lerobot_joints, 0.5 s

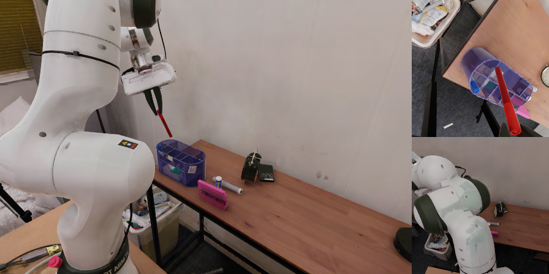R joints 31 26 13 -93 -22 87 62, 440 303 248, -18 -49 -85, 57 -76 31, 12. Camera -136 -374 616, 69 54 -48, 62 -79 0
{"j1.pos": 30.8, "j2.pos": 25.8, "j3.pos": 13.5, "j4.pos": -93.3, "j5.pos": -21.7, "j6.pos": 87.2, "j7.pos": 61.9, "grip.pos": 14}

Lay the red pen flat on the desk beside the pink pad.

{"j1.pos": 21.2, "j2.pos": 8.9, "j3.pos": 12.3, "j4.pos": -115.7, "j5.pos": -20.1, "j6.pos": 109.0, "j7.pos": 46.4, "grip.pos": 0}
